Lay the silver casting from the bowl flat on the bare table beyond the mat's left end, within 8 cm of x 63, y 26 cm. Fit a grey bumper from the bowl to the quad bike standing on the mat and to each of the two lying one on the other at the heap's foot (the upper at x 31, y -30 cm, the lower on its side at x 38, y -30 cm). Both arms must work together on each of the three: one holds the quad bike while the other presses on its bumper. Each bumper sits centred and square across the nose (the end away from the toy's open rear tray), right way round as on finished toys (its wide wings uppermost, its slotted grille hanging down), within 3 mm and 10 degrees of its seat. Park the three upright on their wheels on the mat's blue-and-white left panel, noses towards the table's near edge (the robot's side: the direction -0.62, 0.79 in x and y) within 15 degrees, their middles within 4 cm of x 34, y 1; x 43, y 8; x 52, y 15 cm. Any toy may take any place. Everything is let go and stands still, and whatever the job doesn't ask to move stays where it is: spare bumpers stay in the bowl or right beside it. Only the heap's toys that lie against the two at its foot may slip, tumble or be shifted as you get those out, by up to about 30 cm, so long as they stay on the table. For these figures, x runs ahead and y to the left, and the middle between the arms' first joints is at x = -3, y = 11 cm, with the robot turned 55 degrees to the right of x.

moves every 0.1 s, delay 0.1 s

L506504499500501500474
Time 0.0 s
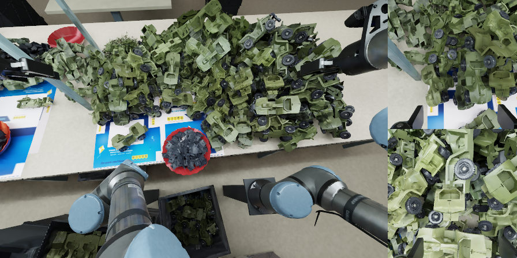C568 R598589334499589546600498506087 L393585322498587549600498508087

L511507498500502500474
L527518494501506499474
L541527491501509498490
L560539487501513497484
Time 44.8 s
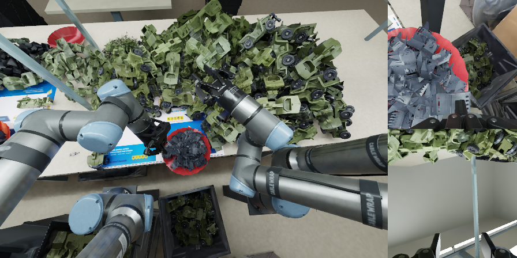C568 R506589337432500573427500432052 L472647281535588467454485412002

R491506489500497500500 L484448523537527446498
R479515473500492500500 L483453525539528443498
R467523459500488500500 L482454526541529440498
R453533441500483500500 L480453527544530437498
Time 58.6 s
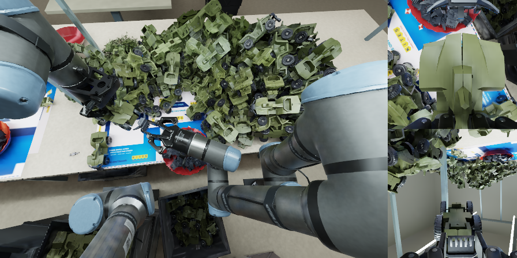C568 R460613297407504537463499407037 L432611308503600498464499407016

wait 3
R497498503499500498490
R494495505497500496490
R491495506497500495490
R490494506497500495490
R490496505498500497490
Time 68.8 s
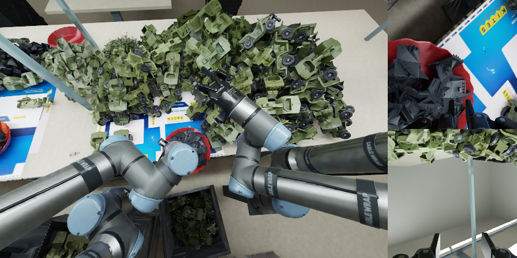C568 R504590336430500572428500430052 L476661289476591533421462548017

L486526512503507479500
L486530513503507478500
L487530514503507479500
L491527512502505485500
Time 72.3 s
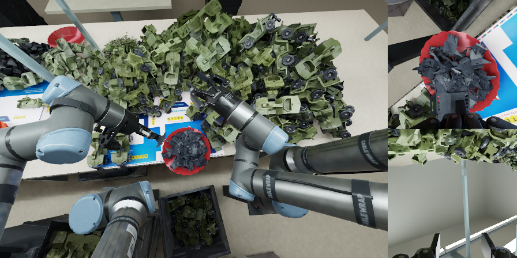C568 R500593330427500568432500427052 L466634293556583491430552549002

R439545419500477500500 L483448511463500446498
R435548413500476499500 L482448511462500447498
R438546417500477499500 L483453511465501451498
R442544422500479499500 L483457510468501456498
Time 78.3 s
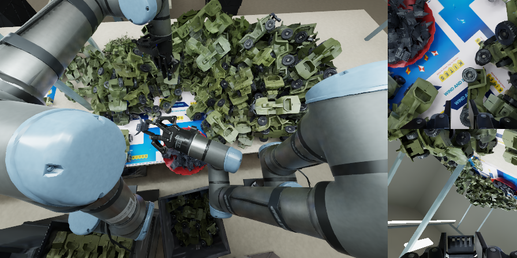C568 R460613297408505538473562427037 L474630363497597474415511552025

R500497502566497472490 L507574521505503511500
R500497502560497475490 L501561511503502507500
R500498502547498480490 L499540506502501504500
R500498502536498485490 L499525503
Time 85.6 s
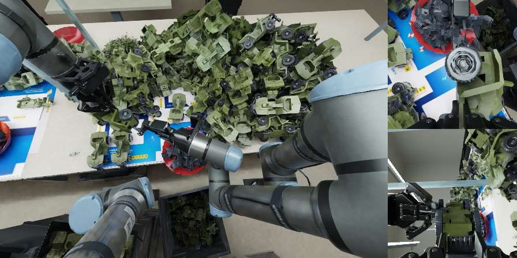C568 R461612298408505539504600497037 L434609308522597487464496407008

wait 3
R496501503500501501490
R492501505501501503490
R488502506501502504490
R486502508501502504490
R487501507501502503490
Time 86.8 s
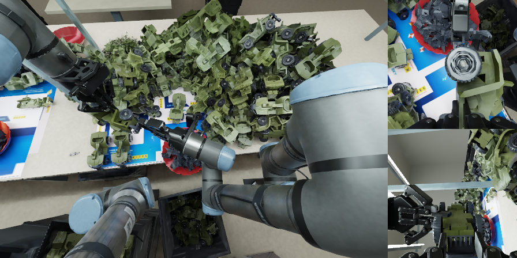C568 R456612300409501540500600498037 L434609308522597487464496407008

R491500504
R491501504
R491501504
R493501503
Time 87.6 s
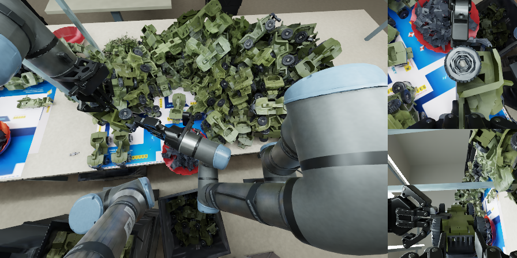C568 R453612302409501540500600498037 L434609309522597487464496407008

L502500499
L502500499
L502500499
R501500500 L502500499
R504500499 L502500499
R504500499 L502500499
R503500499 L502500499
R502500499
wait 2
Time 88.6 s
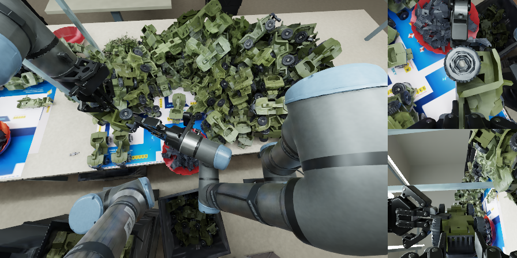C568 R454612301409501541500600498037 L434609308522597487464496407008

hold
L499499500500500500516
L499499500500500500516
L499499500500500500516
L499499500500500500516
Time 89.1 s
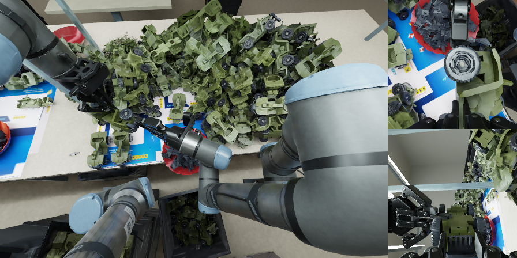C568 R454612301409501541500600498037 L434609308522597487464496407010

L498494501500500500513
L497489502
L495478503
L493468504501500501500
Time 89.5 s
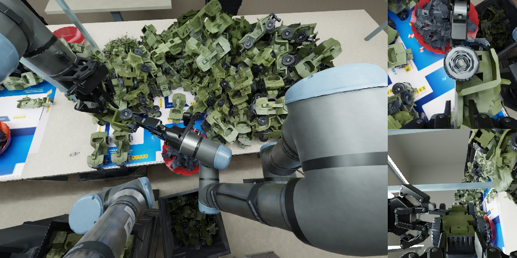C568 R454612301409501541500600498037 L434608308522597487464496407024

L493467502505501508521
L495469500509502516521
R500500500496500502490 L497476499510503517521
R500500500492500504490 L498482499510503517521
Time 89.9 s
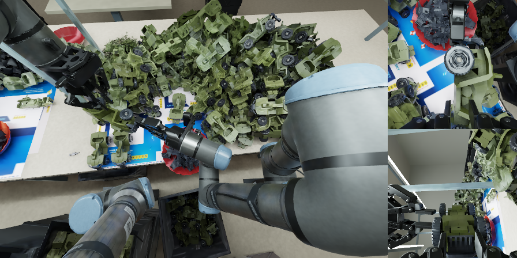C568 R454612301409501541500600498037 L432601309517598489463496407029

R500501500481500509490 L499489499508502512512
R500501499471500513490 L500493499505501508500
R499502499457500519490 L500497499503500504500
R499503498446500524490
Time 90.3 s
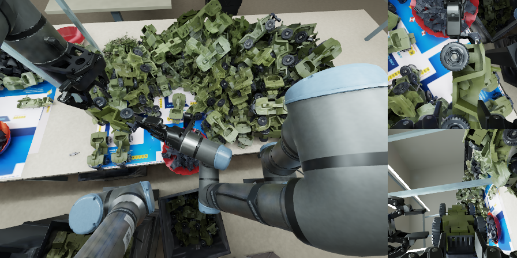C568 R454612301409500541493599484037 L432597309505600496462498408046

R499503498438500528490
R499504498433500530490
R499504498431500531490
R499504498429501532490
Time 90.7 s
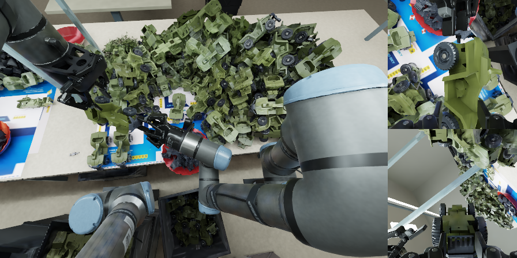C568 R454613301409501540474576440037 L432597309504600497462499408046

R499503498435501529490
R499503498441501526490
R499503498454500521490
R499503499465500516490
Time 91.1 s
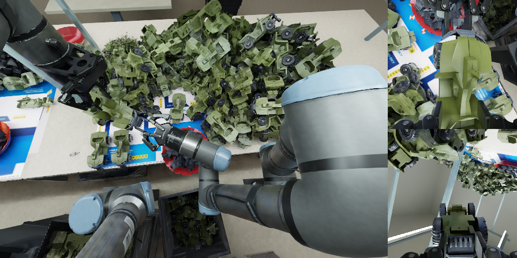C568 R454613300409501541461525412037 L432597308504600497462499407046

R499502499477500510490
R499501499486500506490
R500501499493500503490
R500501500496500501490
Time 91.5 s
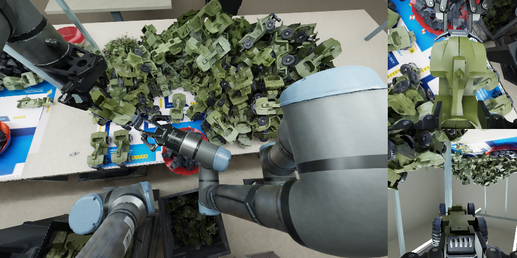C568 R454614300409501541459500409037 L432597308504600497462499407046

hold
hold
hold
hold
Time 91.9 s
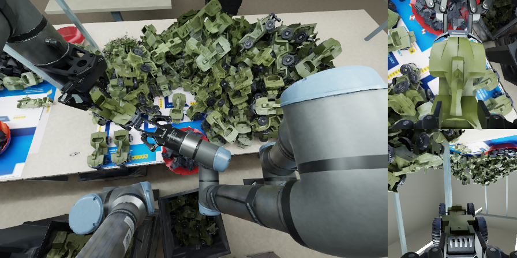C568 R454614300409501541459497409037 L432597308504600497462499407046

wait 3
L501505502500502501500
L502510503500504503500
L502516503500504503500
L502521502499504503500
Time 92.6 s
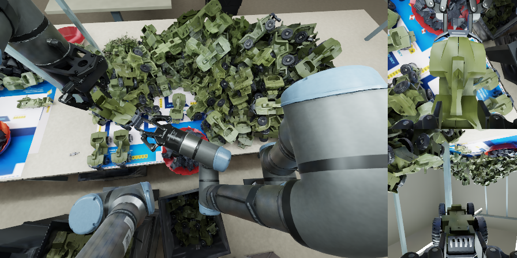C568 R454614300409501540459497409037 L432598309503600497461499408046

L501523501499502502500
L501525500
L501525499
L501525499
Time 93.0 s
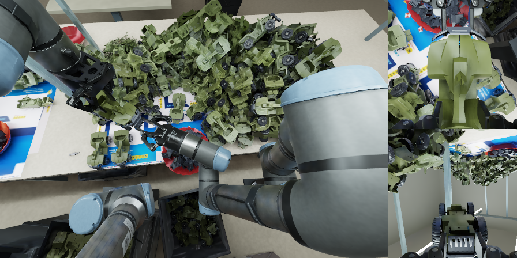C568 R454614300409501540459498409037 L432603309501600496459497409046

L501524499
L500522499
L500516499
L500511499
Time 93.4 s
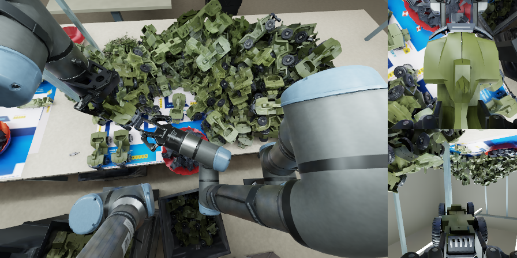C568 R454614300409501540459497409037 L432609309501600496459497409046

L500507499500500500460
L500504499500500500460
L500502499500500500460
hold
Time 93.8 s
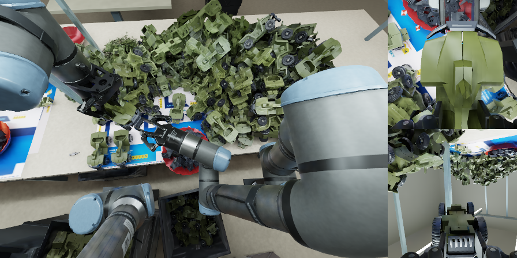C568 R454614300409501540459497409037 L432611309501600496459497409041

L500500500500500500463
L500499500500500500477
L500499500500500500483
L500499500500500500483
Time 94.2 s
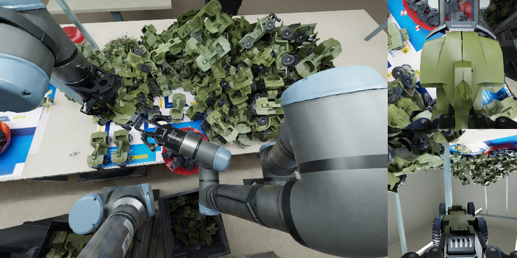C568 R454614300409501540459497409037 L432611309501600496459497409017

R500500500501500500515 L500499500500500500483
R501500499501500500515
R501500499501500500515
R500500499500500500515
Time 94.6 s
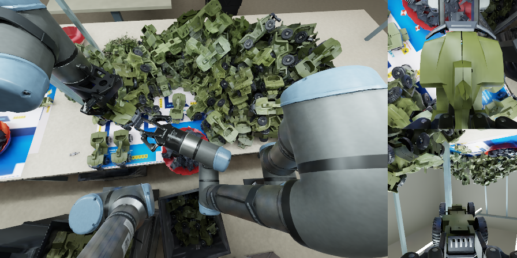C568 R454614300409501540460498409037 L432611309501600496459497409017

R507500497500500500514
R514500494
R533495497500502500500 L494501503
R551489502500504500500 L488501506500501500490
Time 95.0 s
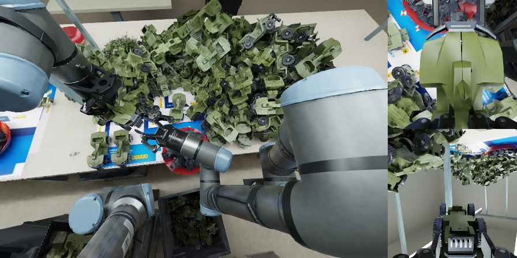C568 R455614299409501541459498409052 L432611309501600496459497409017

R567478523501509500500 L491511497501515500490
R578468543501513500500 L496522488502529500490
R578464554502515500500 L508538472503548500490
R575464560502516500500 L519550460503562500490
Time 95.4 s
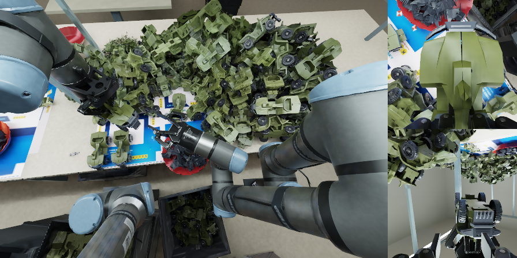C568 R469609304411501546454499411052 L431613308501600497449498414017

R561470551502513500500 L524569457503569500490
R548476541501510500500 L526585458503571500490
R531485526500507500500 L521599471503560500490
R519491515500504500500 L515609482502550500490
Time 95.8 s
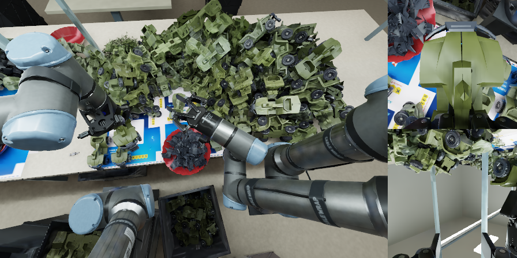C568 R485602316417500556444500417052 L435628299500600499412499452017

R510495508 L510608492502535500490
R505498504 L506605498501523500490
R503499502 L504599500500514500490
L502594501500508500490
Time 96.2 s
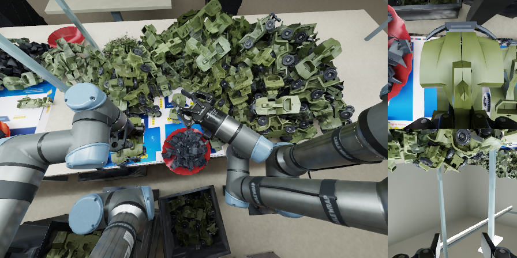C568 R488600319419500558442500419052 L438653297500600501401500484017

L501579501500504500490
L501567500
L501550499
L501537499
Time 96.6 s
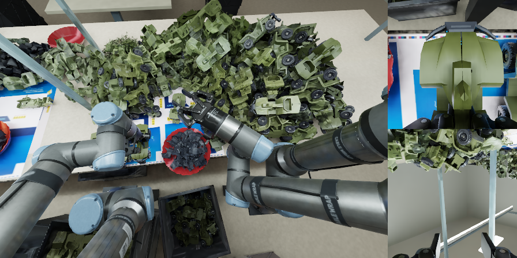C568 R488600319419500558442500419052 L438673298500600502401500488017

L501527498
L501521498
L501515498
L501510498
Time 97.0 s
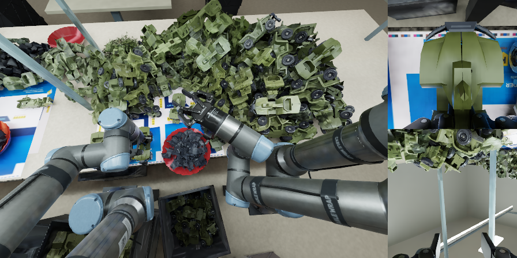C568 R488600319419500558442500419052 L438680298500600502401500489017

L501506498500500500525
L501504498500500500525
L500503499500500500525
L500502499500500500525
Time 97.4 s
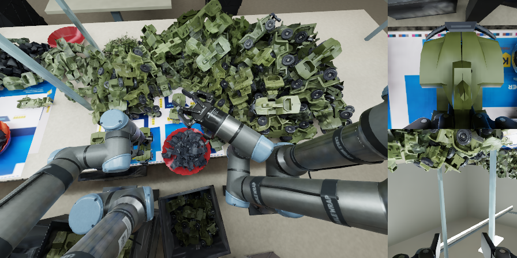C568 R488600319419500558442500419052 L439682298500600502401500489018

L500501499499500500522
L500501499499500500508
hold
hold
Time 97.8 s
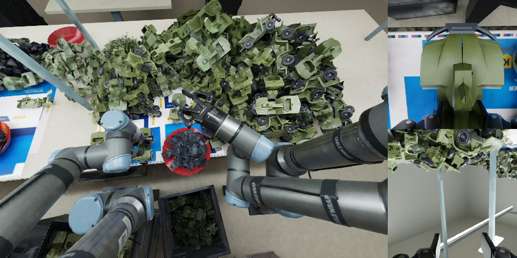C568 R488600319419500558442500419052 L439682297500600501401500489042

hold
L500498501
L500498502
hold
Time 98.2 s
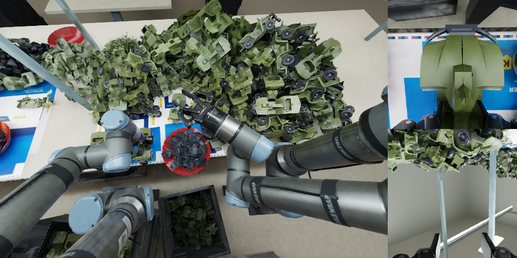C568 R488600319419500558442500419052 L439682297500600501401500489042

hold
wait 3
L500495499
L500490499
L500478499
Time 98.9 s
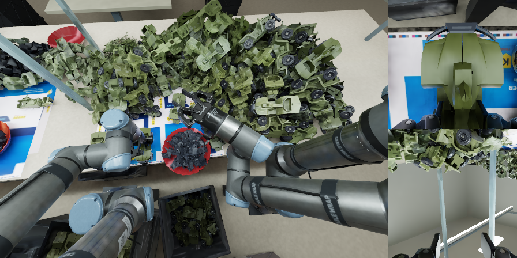C568 R488600319419500558442500419052 L439682298500600501401500489042

L500469500
L500454500
L500442500
L500436499
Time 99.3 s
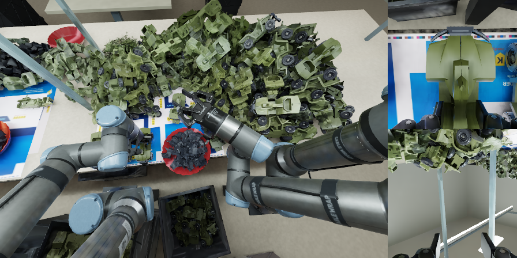C568 R488600319419500558442500419052 L439675298500600501401500489042

L500432499
L500443499
L500454499
L500469499
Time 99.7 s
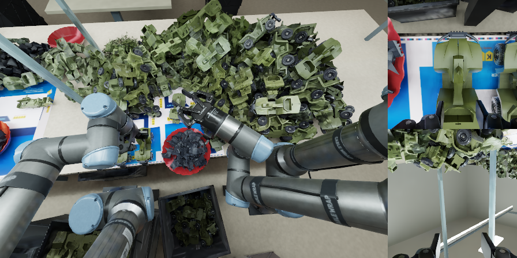C568 R488600319419500558442500419052 L439659298500600501401500489042

L500482499
L500490499
L500495499
L500498500
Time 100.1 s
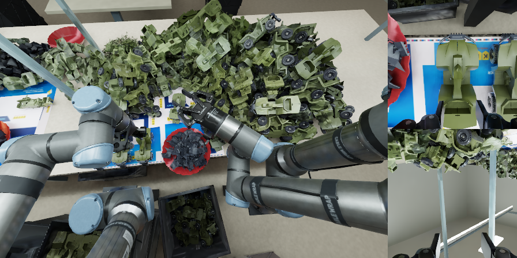C568 R488600319419500558442500419052 L439654298500600501401500489042

hold
hold
hold
hold
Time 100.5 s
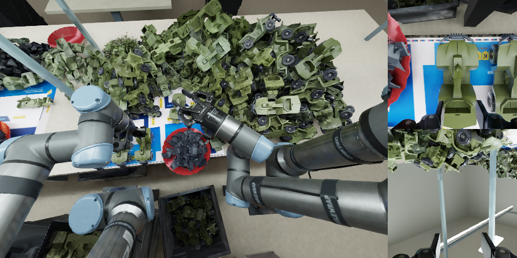C568 R488600319419500558442500419052 L439653298500600501401500489042

hold
hold
hold
hold
